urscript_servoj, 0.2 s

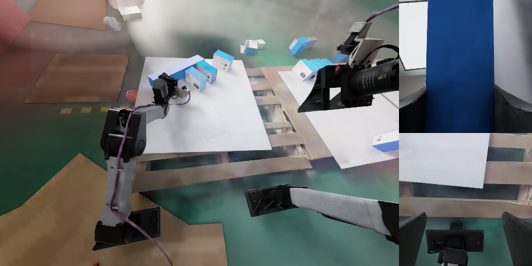R joints -11 85 110 -88 -6 -9, 270 -342 305, 47 1 -88, 0 -100 -1, 87. L joints -16 152 106 39 0 91, 691 137 73, 95 -28 -12, -12 4 -99, 55. Camera 113 57 557, 39 -12 -91, -14 -99 7
servoj([-0.1918, 1.4752, 1.9115, -1.5291, -0.0964, -0.1647]) # right
rq_move(0) # right
servoj([-0.2835, 2.6609, 1.8556, 0.6833, -0.0021, 1.5839]) # left
rq_move(92) # left

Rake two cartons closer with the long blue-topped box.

servoj([-0.3450, 2.5934, 1.7075, 0.7625, 0.1004, 1.5984]) # left
rq_move(218) # left
